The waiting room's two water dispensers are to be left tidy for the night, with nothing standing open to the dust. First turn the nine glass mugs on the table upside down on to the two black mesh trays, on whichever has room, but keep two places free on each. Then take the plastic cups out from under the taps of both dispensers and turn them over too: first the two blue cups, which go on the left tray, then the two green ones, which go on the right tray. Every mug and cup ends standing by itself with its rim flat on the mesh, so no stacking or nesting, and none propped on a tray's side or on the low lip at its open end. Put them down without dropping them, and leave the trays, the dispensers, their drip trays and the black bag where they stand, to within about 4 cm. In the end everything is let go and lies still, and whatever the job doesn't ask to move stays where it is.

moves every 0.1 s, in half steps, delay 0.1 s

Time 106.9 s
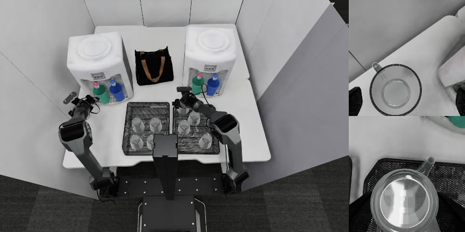C562 R519748402497591541600501506060 L368742391452575545561492579099

R518502503500506498490 L485524483486492503500
R518496503500506498490 L491518484490494501500
R518494505500506498490 L491516484492494502500
R518494503500506498490 L493516484492494502500
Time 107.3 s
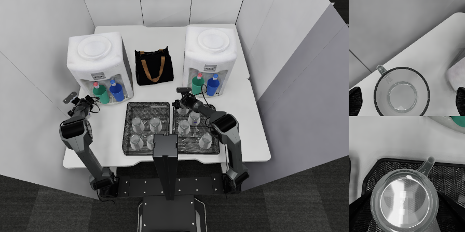C562 R519749402496591542600501506060 L366744391450576542560496580099

R520496503500508498490 L493516484492494502500
R518496503500506498490 L495512486494496502500
R512494501 L497508490
R506494498 L498504494
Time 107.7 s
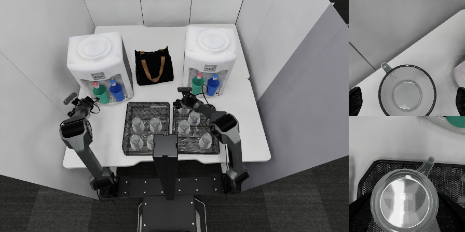C562 R520750402497591542600501504060 L366746390449576539559499581099

R504494498 L498504496
R500496498 L500504496
L500504496
hold
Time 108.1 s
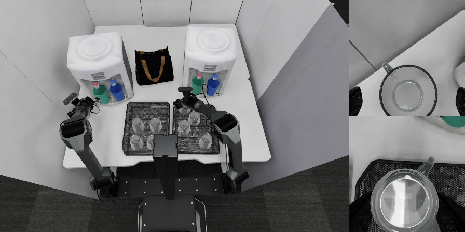C562 R521749402498591542600500503060 L366746389448576538559499581099

hold
hold
hold
R500510500 L496520504
R500522500 L491540510
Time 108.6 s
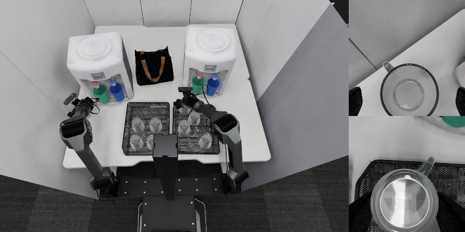C562 R521749402498591542600500503060 L366746389448576538559499581099

R500528502 L489552513
R496530504 L491554516
R494528504 L493540516
R496524502 L493526516
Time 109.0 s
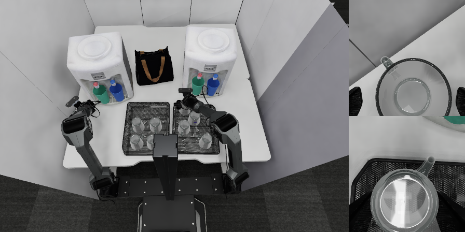C562 R521751402499591542600500503060 L364754389447577536558502581099

R496518502 L495510514
R496514502 L497500512
R496512502 L497496512
R496512502 L499494512
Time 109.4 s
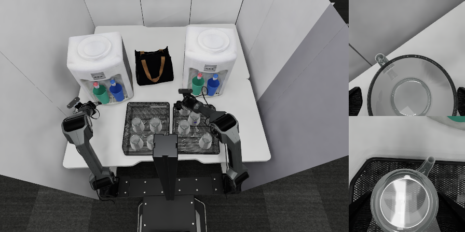C562 R521753402499591542600500503060 L364758390448577536559501581099

R496512502 L499494510
R496510502 L499494512
R498506502 L499494510
R500504500 L500494506
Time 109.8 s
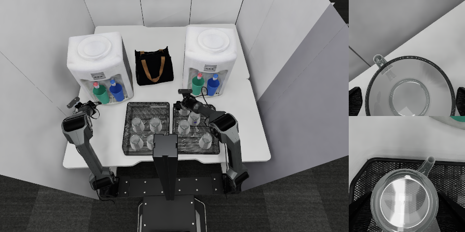C562 R521753402498591542600500503060 L364758391448577538559500581099

R500504500 L500498502
R500504500
hold
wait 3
R500502500498500498539 L500498500500500500460
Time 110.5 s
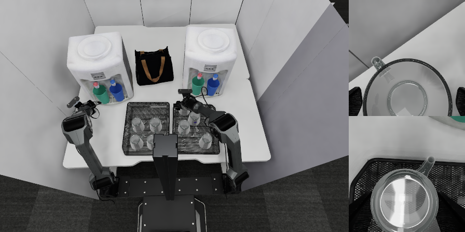C562 R521753402498590543600501503060 L364758391448577538559500581099

R500502498498500498539 L500498500500498500460
R502484498500500500528 L500500500500500500460
R504464496500502500509 L500500500500500500460
R502430494507504510500 L502486500500500498460
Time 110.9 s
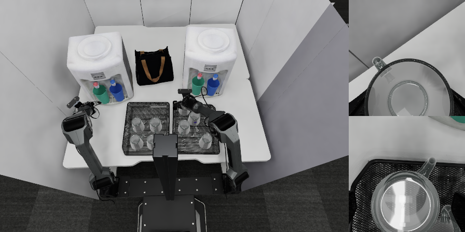C562 R521753403498590543600500503097 L364758391448577538559500581070

R498400494515506521500 L504472500500500498460
R497386490522508531500 L530452502508504494490
R499390484526508539500 L552432503515508489490
R499400476528510545500 L586414500527514483490
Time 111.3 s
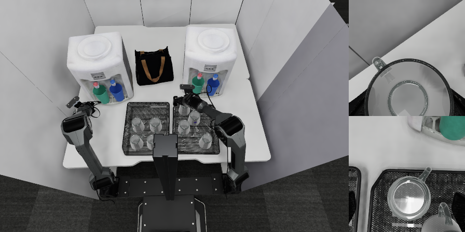C562 R520738402490585551599511502098 L365755390450578538559498581070

R499406472528508547500 L618412500533522478490
R496414466525508551500 L638418495537526472490
R496420460525504551500 L645422491538526468490
R494430452521502553500 L645428483538524466490
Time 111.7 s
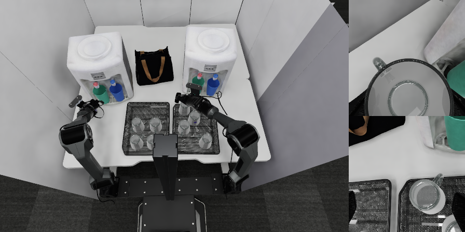C562 R519723398471572564593537500098 L382743389464576555565479573070

R493436448519500555500 L645432479538526466490
R491448443515498555500 L658434472540530462490
R489456441511496555500 L668434467540532456490
R489466439505496552500 L678434459541534450490
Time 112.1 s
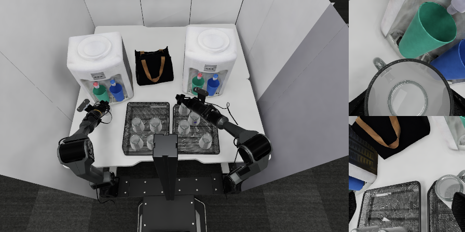C562 R518715391455556570581559505098 L401735385483570569568458560070

R489470437501494552500 L681436455539536446490
R489476431499490550500 L681438451537540444490
R490480429497488550500 L679438451533542442490
R490484425494488548500 L679436447529544437490
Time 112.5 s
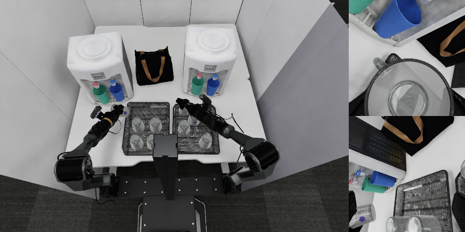C562 R516710380438538569557582507098 L433726377518554582561428534070

R490486425492486548500 L677434445525544435490
R492488423490486548500 L673430441519546433490
R494490424488484547500 L669426437516548431490
R498490422484484545500 L666426432510548428490
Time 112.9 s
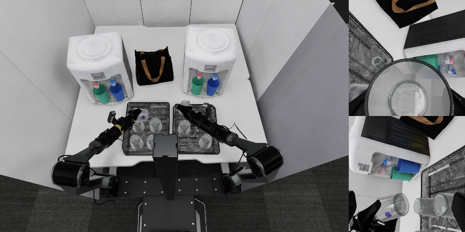C562 R514709370427525563537593506098 L458721369549537579543411515070

R500490422482484545500 L662430428504548428490
R501490432484486539500 L639442437501540440490
R503490442486488533500 L617448450501532450490
R504490456491492524500 L586460472500518466490
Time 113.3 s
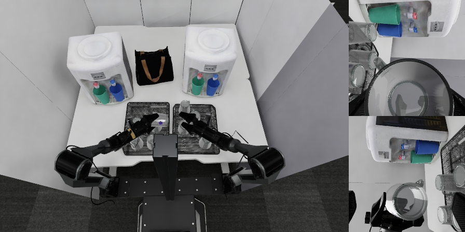C562 R514708357417511554511599497098 L487712357579513561510401507070

R504492466491494516500 L562466493503508476490
R503496480495496510500 L536470504505502484490
R503498488 L518472505507500488490
R503500490 L508474504507500490490
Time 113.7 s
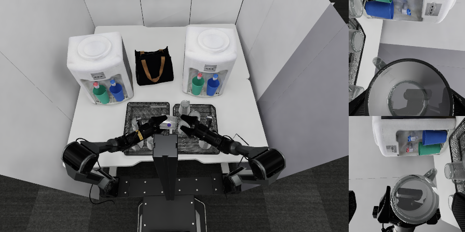C562 R514706353414505552502600493098 L496711355583507556502400509070

R502504492 L506474502506500492490
R502504494 L506474502506500492490
R502504494 L504474500506500492490
R502502496 L502478500506500492490
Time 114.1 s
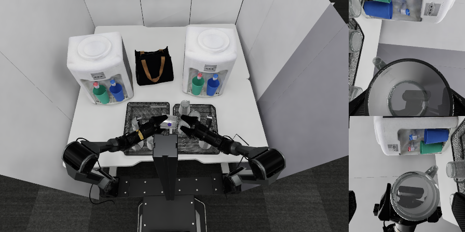C562 R514706352414505551501600493098 L497710355583506556501400509070

L502484500504500494490
L502488500
L500494500
hold
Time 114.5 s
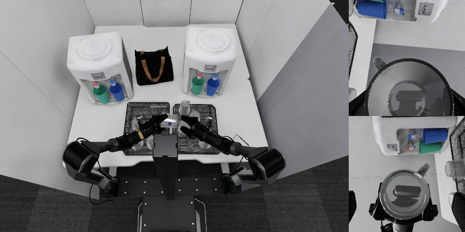C562 R514707352414505551501600492098 L497708355583503556498400507070

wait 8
R472500503500500500495
R444500507500500500495
R433502511500500498490
R441502517500502496490
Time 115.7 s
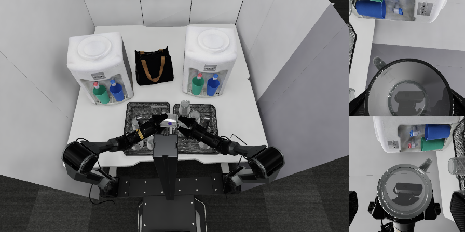C562 R510706351413504550500600493093 L497707355583502556498400507070

R459504514500504496490
R473506511500502496490
R486506507500502496490
R490506505500502498490
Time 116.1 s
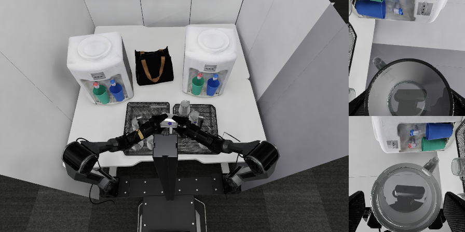C562 R504706353414504551501600493078 L497707355583502556498400507070

R492504506500500498490
R494504506500500498490
R494502506500500498490
R492502504500500498490
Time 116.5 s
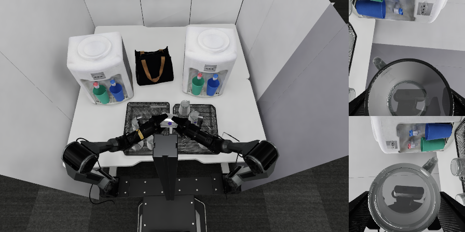C562 R504706353414505551501600492065 L497707355583502556498400507070

R494502504500500498495
R496502502500500498495
R496502502500500498495
R498502500500500498505 L504502496
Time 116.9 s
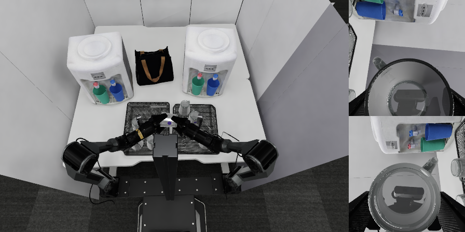C562 R503706353414505551501600492064 L497707355582502557498400507070

L504502496
L504502496
L504502496
R500502500500500498490 L504500496502502500530
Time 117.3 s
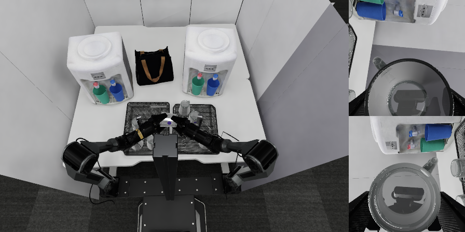C562 R503706354414505551501600492064 L496707356582502557498400507070

L504500496502502500530
L502500496502502500525
R500488500 L498506504500498502506
R500484500504500506490 L496506504
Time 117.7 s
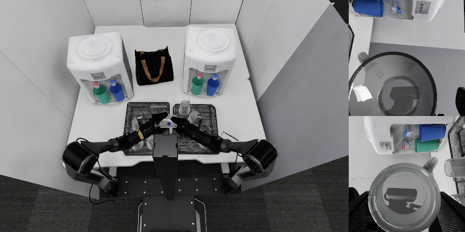C562 R503709354415509551505599491064 L497706355583501556497400506099

R500486500504500506490 L496506504
R500486500504500506490 L496506504
R511478515512506495490 L472508503500496504500
R525472529523512481490 L448510501502496504500
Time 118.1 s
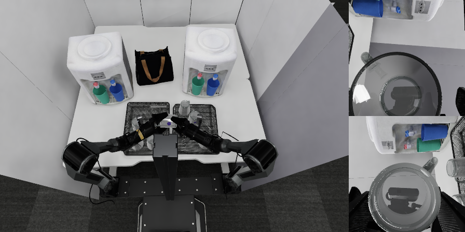C562 R503708353414508551504600492064 L497706355583501556497400505099

R553462555536524456490 L415524520511482517500
R578456576547532438490 L396536537521472529500
R600466581544536420490 L391546555526462541500
R612478576537536412490 L393550565530458548500
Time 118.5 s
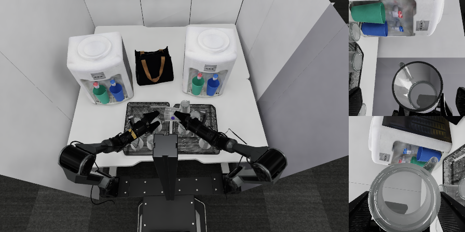C562 R508703359421513560522597508064 L486709358578503563504400500099

R621504560521530405490 L398552569527458553500
R628524549507524400490 L398558575525456555500
R619544532493516406490 L398558577521456559500
R609556520485508411490 L398558581519456561500
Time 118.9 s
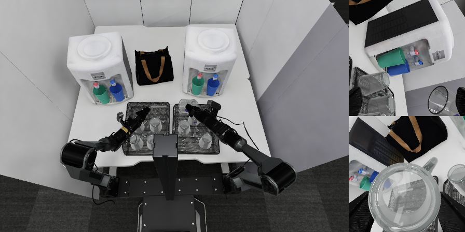C562 R528702371448540575573567514064 L468716371558509581536408485099

R598570505474500419490 L398552583517458563500
R590578497464496426490 L398554585513460565500
R583592486453492432490 L396556585509462567500
R581600478447490433490 L396560583505464566500
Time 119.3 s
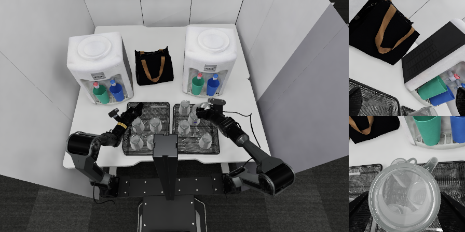C562 R543713373472568567595530509064 L453723384535514593568428486099

R567614475451488445490 L394566579499466568500
R555626475454490454490 L394570577495466568500
R533624488471494471490 L394574573491466568500
R518622493483498483490 L394576569489468568500
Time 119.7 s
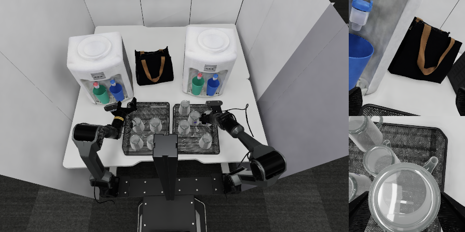C562 R551728370489587549599507511064 L439730396514519597589455496099

R508604496492502492490 L405570555487472557500
R500584498 L418564544485478549500
R500556496 L440552529486484533500
R500540494496502500490 L455542520489488523500
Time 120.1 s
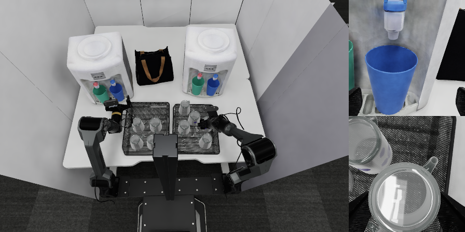C562 R553745370494590543599500513064 L424739407492523597599488511099

R505526490 L474530509491492512500
R507518488 L484522503492496506500
R511514489 L490518499494496500500
R511512489496502496490 L492516498494498498500
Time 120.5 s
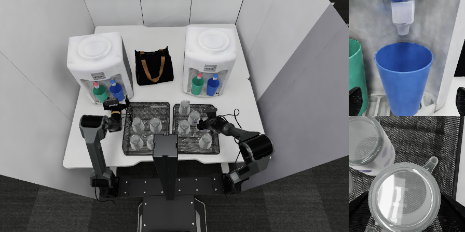C562 R551749371493590543599502513064 L419742409486524596599500515099

R511512489496502496490 L494518498494498498500
R513512489494502496490 L494516498494498498500
R510510491 L496514498
R506506492 L496510498
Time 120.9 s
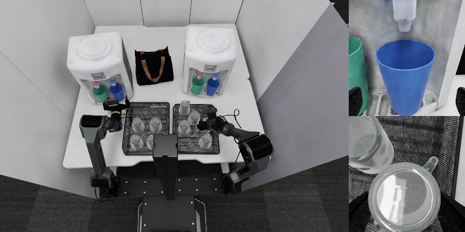C562 R552750370493590543599501513064 L419744409485526596599500515099

R506504492 L498504498
R504504494
R502502496
hold
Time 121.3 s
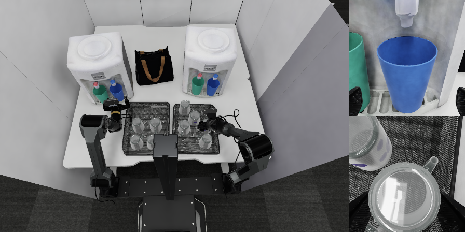C562 R553750369495591542599500513064 L418745409485527595599500516099

hold
hold
R500510502 L497504514500500500484
R500520502 L495508528500500500484
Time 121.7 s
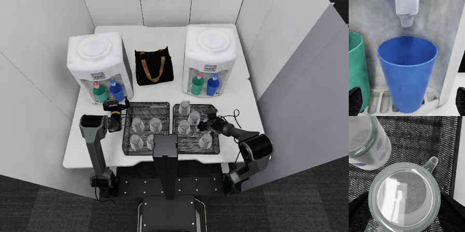C562 R553751369495591541599500512064 L418745409485527595599500516095

R500524502 L492512548500500500491
R498522502 L489518560
R496514504 L491518560
R496510506 L491516554
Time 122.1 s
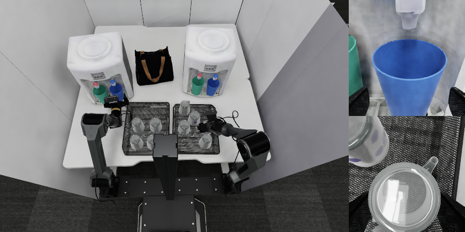C562 R553754368496591540599499512064 L417746415484527595599499517084

R496506504 L496512536
R498506502 L499508524
R498506500 L501504512
R498504500 L504502508
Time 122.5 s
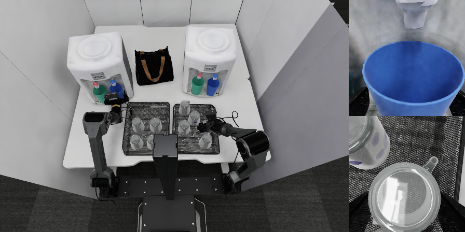C562 R553755369495591542599500513064 L415749422483527595598498518084

R500504498 L504500504
R500504498 L504498504
R500504498 L504498502
R500504498 L504498502
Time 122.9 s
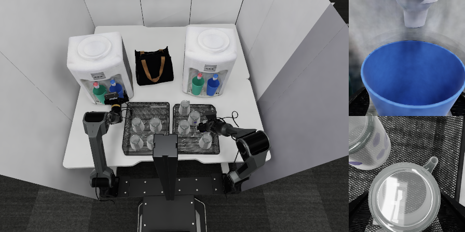C562 R553755369495591542599500513064 L415749423483527595598498518084

R500504498 L504498502
R502504498
R502504498
R502504498
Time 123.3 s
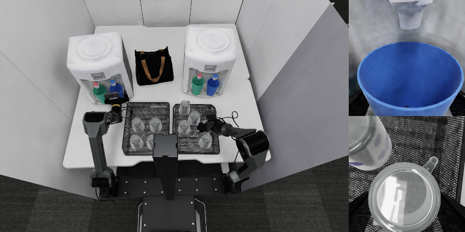C562 R552755369494590542599500513064 L416749423484527595599499516084

R502502498
R502502498
R502502498
R502502498500502500531
R502502498500502500531
R500500500500502500521
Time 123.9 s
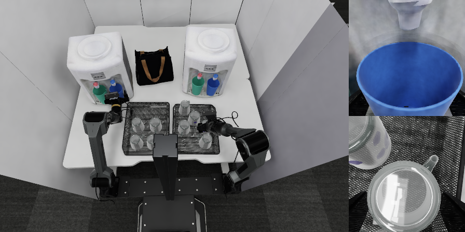C562 R552755369494591542599500513073 L416749423485527595599499516084

R498494504
R498494504
R498494504
R498494504
R498494504
R498494504
R498496504
R500496504
R500496504
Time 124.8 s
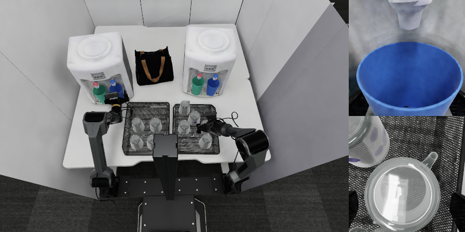C562 R553756369495591541599500512093 L416749423485527595599499516084

R500496502
hold
hold
hold
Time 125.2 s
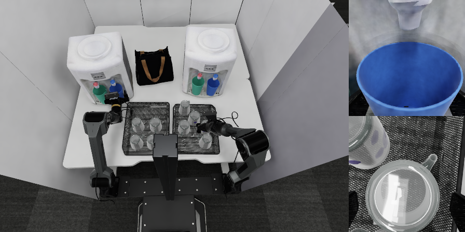C562 R553755369495591542599500512093 L416749423485527595599499516084

hold
R502484498 L500500500502500500460
R504468496502502500500 L500500500502500500460
R499436490504504504500 L500500500502500500460
R493416484505504510500 L500500500502500500460
